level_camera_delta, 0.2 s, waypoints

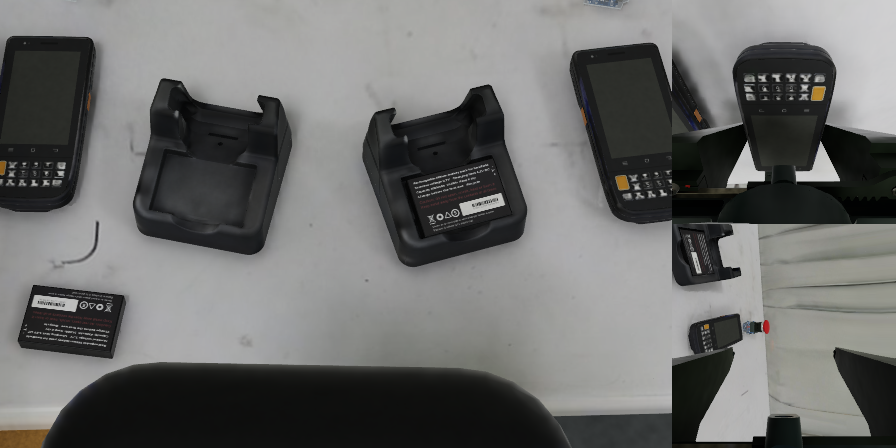R 233 630 354, -31 23 92, 5 -97 25, 83. L -353 813 597, -1 90 43, -100 -1 1, 69. Camera 849, 0 87 50, 100 0 0

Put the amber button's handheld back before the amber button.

R500500500500500500501 L502508498498500499459
